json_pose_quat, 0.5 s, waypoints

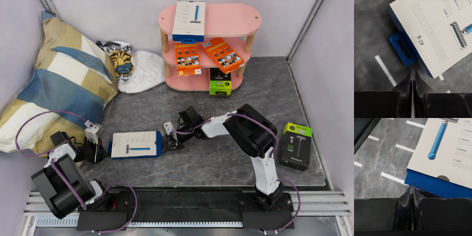R 209 84 29, -37 86 -34, 92 40 0, 0. L 198 326 26, 54 -50 -68, -46 -85 26, 0. Camera -175 -3 944, 51 3 -86, 0 -100 -3
{"right": {"position": [0.209, 0.084, 0.029], "rotation": [0.480, -0.450, -0.685, -0.314], "gripper": 0.000}, "left": {"position": [0.198, 0.326, 0.026], "rotation": [0.210, 0.899, -0.177, 0.341], "gripper": 0.000}}

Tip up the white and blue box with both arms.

{"right": {"position": [0.210, 0.111, 0.026], "rotation": [0.476, -0.455, -0.682, -0.318]}, "left": {"position": [0.197, 0.303, 0.027], "rotation": [0.213, 0.898, -0.175, 0.343]}}
